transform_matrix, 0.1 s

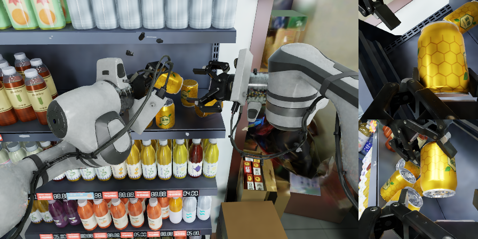R 501 87 171, 21 97 -14, 76 -7 64, 88. L 511 182 185, 94 -32 -13, 8 56 -83, 65. Camera -108 2 474, 81 16 -57, 19 -98 0
right matrix: -0.611 0.763 0.210 0.501 0.239 -0.075 0.968 0.087 0.755 0.642 -0.136 0.171; gripper: 0.088
left matrix: -0.341 0.076 0.937 0.511 -0.765 0.556 -0.324 0.182 -0.546 -0.827 -0.131 0.185; gripper: 0.065

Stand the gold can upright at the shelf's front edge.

right matrix: -0.611 0.764 0.210 0.501 0.238 -0.076 0.968 0.087 0.755 0.641 -0.135 0.171; gripper: 0.089
left matrix: -0.352 0.080 0.933 0.508 -0.768 0.545 -0.337 0.176 -0.535 -0.835 -0.130 0.183; gripper: 0.025
